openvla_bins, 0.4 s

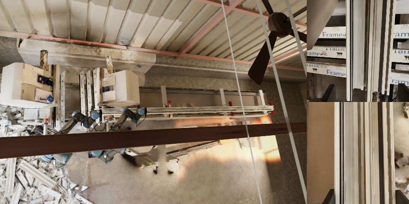R -205 118 2500, -21 3 98, -1 100 -4, 82. L -720 116 2232, -40 -7 92, 1 100 8, 88. Camera 2652, 38 -24 -90

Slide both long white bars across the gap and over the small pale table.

127 128 127 128 128 128 135 131 128 130 126 129 131 255
